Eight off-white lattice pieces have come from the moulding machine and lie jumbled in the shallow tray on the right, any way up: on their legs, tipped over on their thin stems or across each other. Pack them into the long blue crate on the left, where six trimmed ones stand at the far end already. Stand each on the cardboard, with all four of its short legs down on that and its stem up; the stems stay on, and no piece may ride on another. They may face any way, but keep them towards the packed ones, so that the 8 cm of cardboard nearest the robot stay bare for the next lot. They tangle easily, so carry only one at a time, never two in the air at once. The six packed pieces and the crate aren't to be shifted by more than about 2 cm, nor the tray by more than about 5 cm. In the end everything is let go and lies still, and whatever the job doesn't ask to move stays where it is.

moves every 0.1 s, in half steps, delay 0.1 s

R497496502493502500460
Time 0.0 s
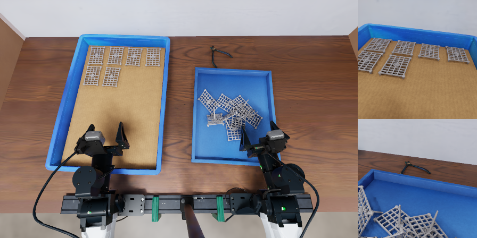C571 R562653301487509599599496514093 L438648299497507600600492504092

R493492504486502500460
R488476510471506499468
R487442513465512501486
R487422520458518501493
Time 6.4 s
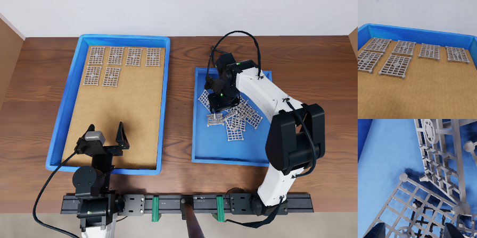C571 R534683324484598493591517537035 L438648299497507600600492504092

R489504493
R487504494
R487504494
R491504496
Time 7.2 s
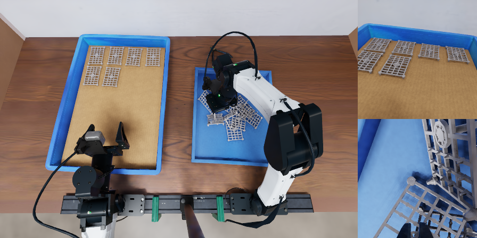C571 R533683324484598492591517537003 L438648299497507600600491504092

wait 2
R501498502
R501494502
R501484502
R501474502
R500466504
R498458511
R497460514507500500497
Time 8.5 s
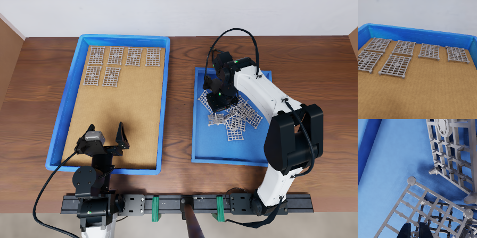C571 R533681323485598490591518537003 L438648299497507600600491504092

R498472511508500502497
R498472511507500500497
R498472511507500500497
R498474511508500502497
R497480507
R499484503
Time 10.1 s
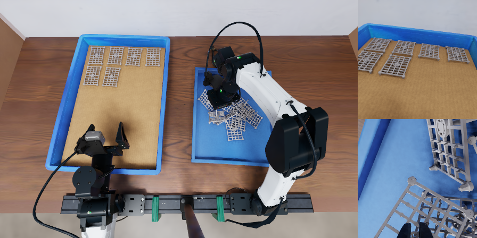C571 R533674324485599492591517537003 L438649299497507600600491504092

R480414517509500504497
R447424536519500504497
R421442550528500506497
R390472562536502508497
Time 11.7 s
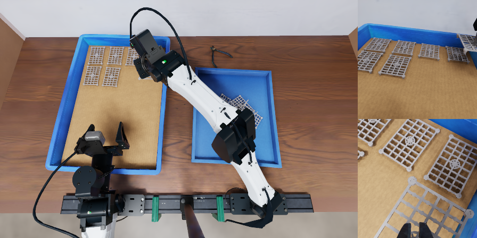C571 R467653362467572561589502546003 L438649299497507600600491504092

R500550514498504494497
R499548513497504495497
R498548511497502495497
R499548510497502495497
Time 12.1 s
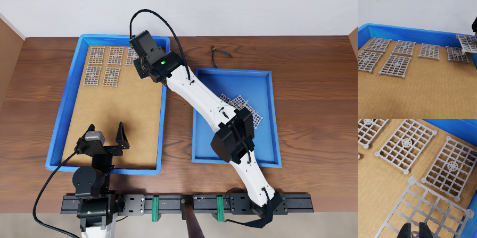C571 R467654363468571562589501545003 L438649299497507600600491504092

R498550508497502495497
R502544506497502495497
R504534502497502495497
R503520501
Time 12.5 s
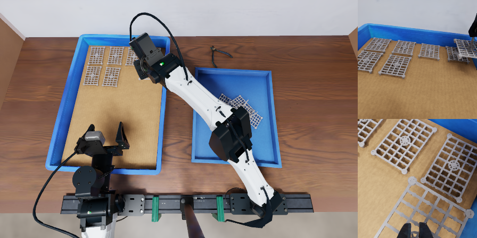C571 R466658365469572562590500544003 L438649299497507600600491504092

R503514498
R501512497
R501510497
R501506497
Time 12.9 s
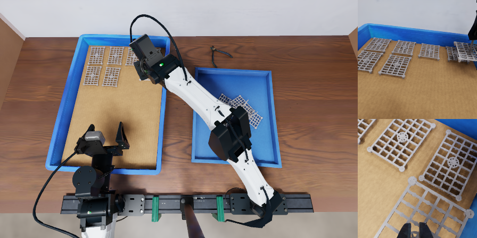C571 R467659365470572562590499544003 L438649299497507600600491504092

R501504497
hold
R499496498
R500496500
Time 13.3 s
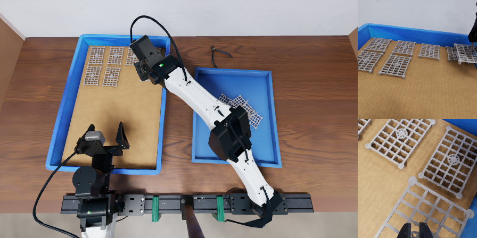C571 R467660364471573562590499544003 L438649299497507600600491504092

R499496498
R499496498
R500496500
R498494501
R500494500
R498494501
R500494500
R498494501
R498502504
R495508508
R493526511
R492546514
R498566511
R502582503492498495497
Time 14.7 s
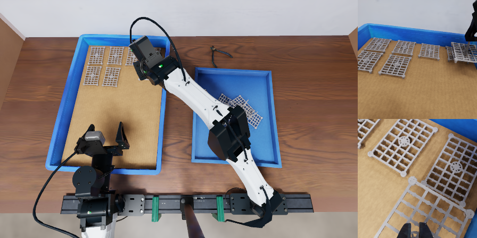C571 R465662366468570564590500544003 L438649299497507600600491504092

R506580498491498494497
R506568498494500494497
R506552498495500496497
R504540500
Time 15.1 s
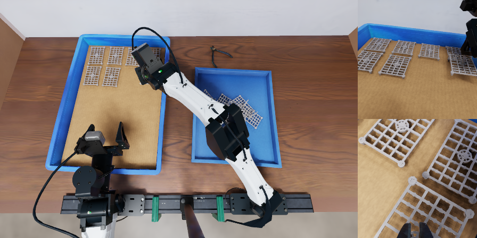C571 R465670366470572563590500544003 L438649299497507600600491504092

R504532500
R504528500
R504528500
R504526500
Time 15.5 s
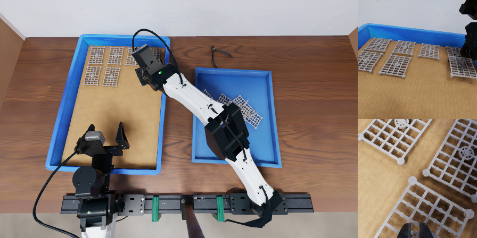C571 R465671366470572563590500544003 L438649299497507600600491504092

R504526500
R504524500
R504516500
R503506501
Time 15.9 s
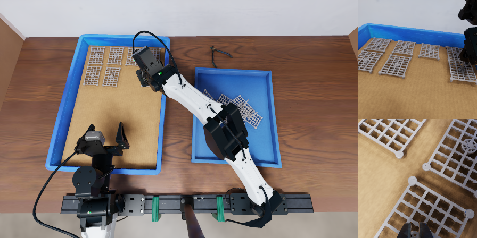C571 R466675366471573561590499544003 L438649299497507600600491504092

R501498502500498500523
R501498502501498502523
R501496502501498502516
hold
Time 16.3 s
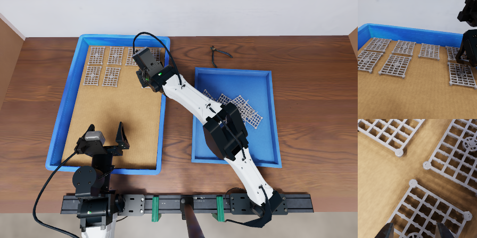C571 R466675366470573562590499544025 L438649299497507600600491504092

R500492500
R500490500
R499482498500500500519
R501474497500500500519
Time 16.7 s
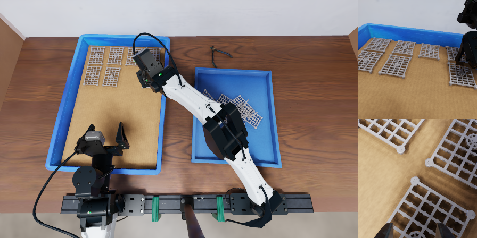C571 R465676365470573561590500545030 L438649299497507600600491504092

R502450496501500502509
R500420500505500504500
R496378500509500506500
R493344504511500510500
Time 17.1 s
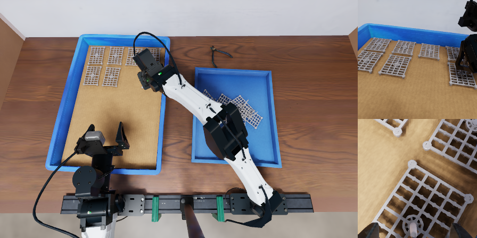C571 R468675363474578557589498545043 L438649299497507600600491504092

R509330499512504511500
R522338493511508510500
R560380467502518506500
R586386457504528510500
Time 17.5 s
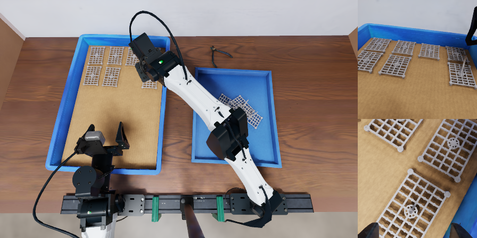C571 R470658360474579556590498544043 L438649299497507600600491504092

R622404439498538508500
R642414436498544508500
R651430440497548507500
R653444439496548505500
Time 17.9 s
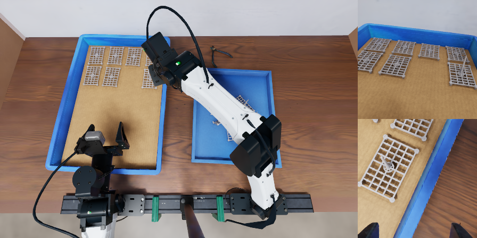C571 R487649348482582555595500531043 L438649299497507600600491504092

R651452435495548503500
R651456428492548503500
R649454429495548503500
R649456429495548503500
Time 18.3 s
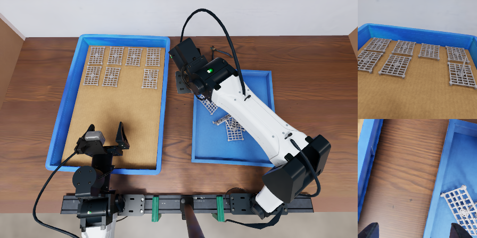C571 R510645336494586551599501511043 L438649299497507600600491504092

R649458429495548503500
R648462427494546502500
R637466432496544500500
R626470437496540500500
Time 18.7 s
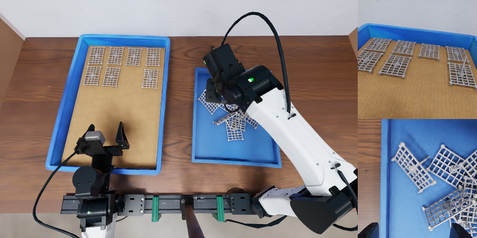C571 R534641322505590544599500488043 L438649299497507600600491504092

R596476453498532501500
R573480466500524500500
R541486479502514499500
R525490487502510499500
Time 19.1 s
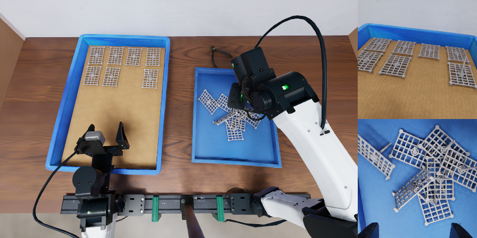C571 R548638315511591540597500474043 L438649299497507600600491504092

R516492492502508499500
R515492493502506499500
R515490493502506499500
R515490493502506499500
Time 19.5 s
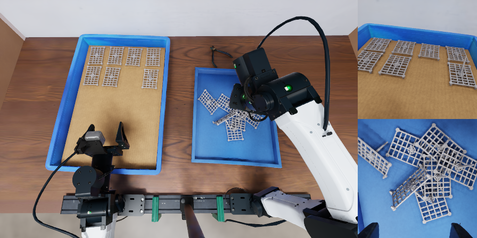C571 R548638314511591540596500473043 L438649299497507600600491504092

R512490497504506500500
R509490499504504500500
R507494500
R503500501
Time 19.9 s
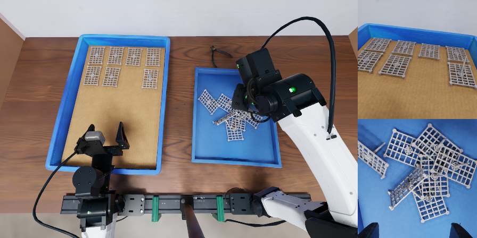C571 R550637314512591540596500471043 L438649299497507600600491504092

hold
hold
hold
hold
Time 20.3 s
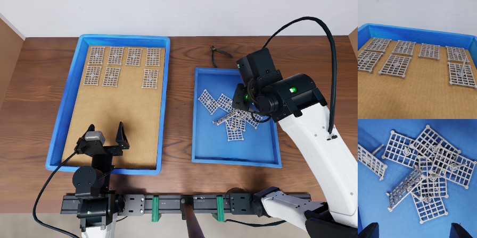C571 R550637314513590541596500471043 L438649299497507600600491504092

R497510507498494504493
R496516512497488507493
R490534530495470515495
R482550542491454523500
R474566549485438529500
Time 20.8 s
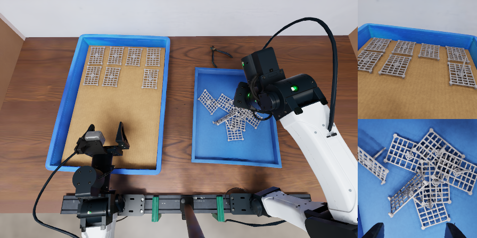C571 R551640317508591542597504474037 L438649299497507600600491504092

R465580553483426532500
R459590555480418536500
R453586553482414540500
R451578557487412544500
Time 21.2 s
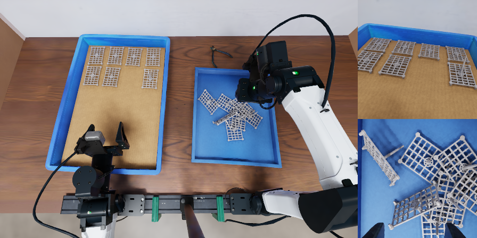C571 R551653326485594531599516499036 L438649299497507600600491504092

R448562568495412548500
R448548571502418548500
R449546565504424547500
R448542552507440541500
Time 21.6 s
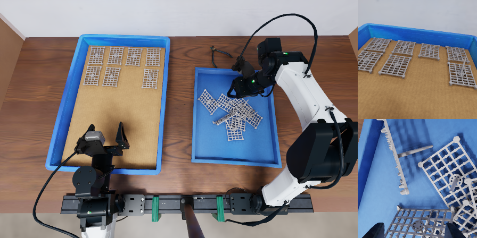C571 R547669336457590507586538534036 L438649299497507600600491504092

R447538543510454534500
R453522527511470524500
R458512520509482518500
R467500516507488515500
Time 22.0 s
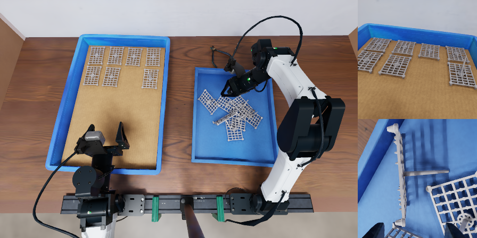C571 R543676339448586500576546546036 L438649299497507600600491504092

R471500514506492513500
R473500513505492511500
R474500512505492511500
R473500510505492511500
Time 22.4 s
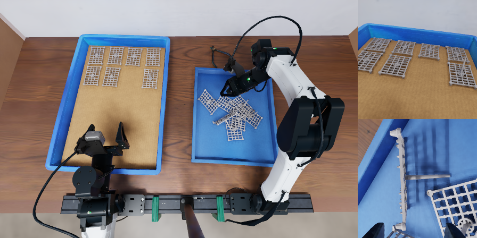C571 R543675340447585501575546547036 L438649299497507600600491504092

R474500512505492511500
R478500509504494510500
R484498508503496505500
R492494505
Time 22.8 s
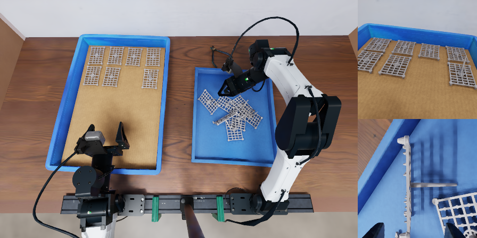C571 R540676341444583500572549550036 L438649299497507600600491504092

R498496504
hold
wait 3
R489520486493498500500
R475538468488496500500
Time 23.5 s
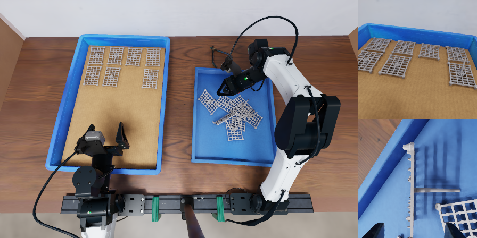C571 R539676341443582500571549551036 L438649299497507600600491504092

R465552468488496500500
R464562466486498500500
R471558476488502500500
R475556483488504500500
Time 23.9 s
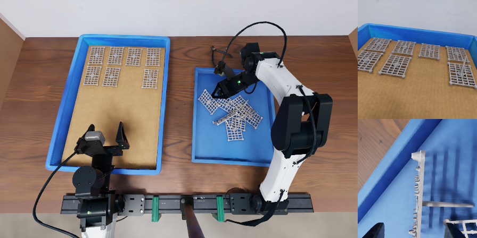C571 R533682340443582500569548554036 L438649299497507600600491504092

R483544487491506501500
R487536491493508500500
R494526490493508500500
R497522488491506501500
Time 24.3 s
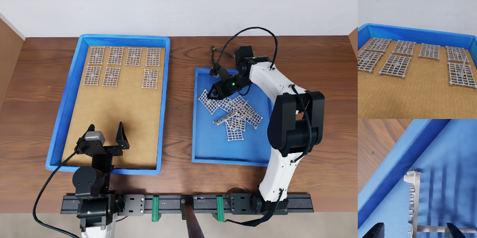C571 R530685343443582503569547555036 L438649299497507600600491504092

R500522481488504500500
R500522481488504500500
R502520480490504499500
R502518480490504499500
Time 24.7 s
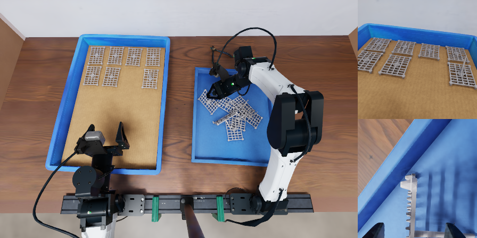C571 R530685343442582503570547554036 L438649299497507600600491504092

R502518480490502499500
R502518480490502499500
R501514483492502498464
R501510487493502500464
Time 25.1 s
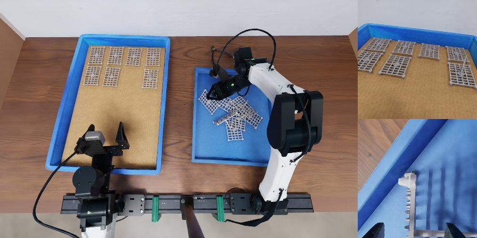C571 R530687342443582502570548553025 L438649299497507600600491504092

R500506493496502500487
R505508497
R505508497
R505508497
R505500497
R505496497
R505476497
R503456498
R504430500
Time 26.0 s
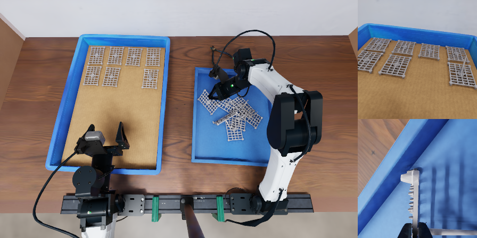C571 R530687339442581498570551550002 L438649299497507600600491504092

R503404512508500497498
R500394531517500501498
R498396534522500501498
R498414530523500502498
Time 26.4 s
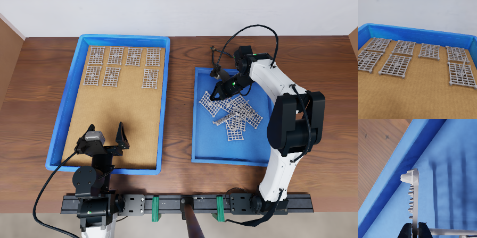C571 R530682337443582493571553546002 L438649299497507600600491504092

R497430525520500502498
R498438523518498503498
R498440523518498503498
R498442523518498503498
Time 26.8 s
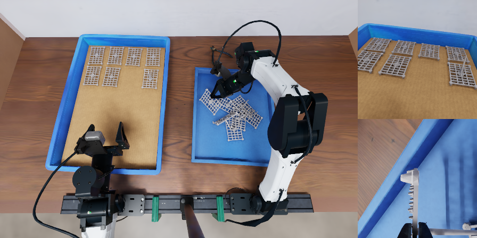C571 R530679338444582494571552547003 L438649299497507600600491504092

R498444523518500503498
R497450518515500502498
R499464513511500502498
R499484506
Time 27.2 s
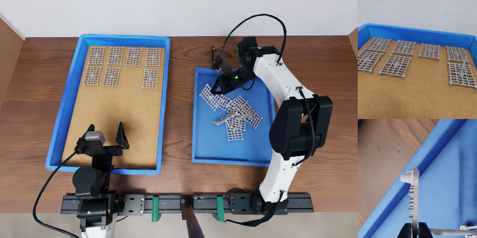C571 R530672341443582501571549551003 L438649299497507600600491504092

hold
R501504497
R501504497
R501504497
R501504497
R501504497
R501504497
R501504497
R499504498
R499504498
R499504498
R501504497
R501506497
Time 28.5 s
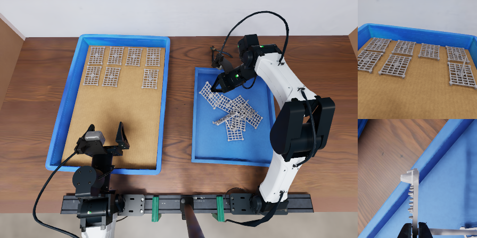C571 R530671341442582501571549551003 L438649299497507600600491504092

R501506497
R501506497
R501506497
R498502494505494497498 L500500500497500499460
R495498492511490495498 L500500500494500499460
R489488486527480490498 L509496504493504500478
R480472484544470484498 L519484507493510500500
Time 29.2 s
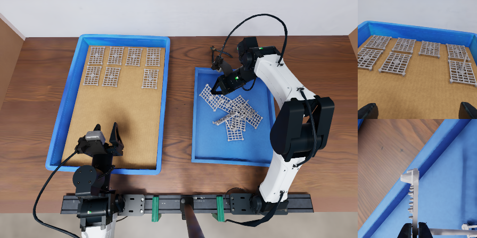C571 R530673339443582500569548554003 L438651299496511599600491504051

R473460477558460480498 L541466516482520497500
R474458474565454475498 L565450525472532497500
R477464472567454472498 L587442533460542497500
R480470472567454472498 L596440536456546495500
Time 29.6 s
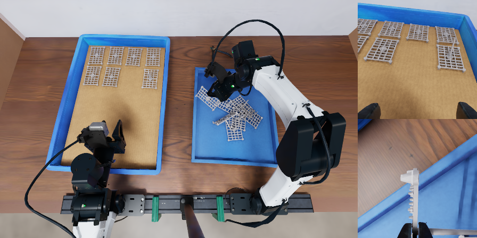C571 R524667335448584516557520580003 L445647303508530595599490494050

R482472471566454470498 L602436537455548493500
R483472473566454470498 L605432538454550491500
R481470474568454469498 L606432537456552490500
R481470474568454469498 L609430537458554489500
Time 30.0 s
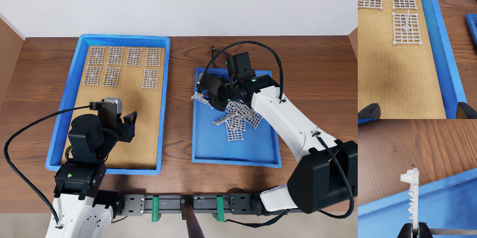C571 R519662329451581532535484592003 L460641309530559575595481477050

R481470474568454469498 L610430535458554489500
R482470476568456469498 L611430536458554489500
R481470477568456469498 L611426536461556487500
R479470475568456469498 L612428538460556485500
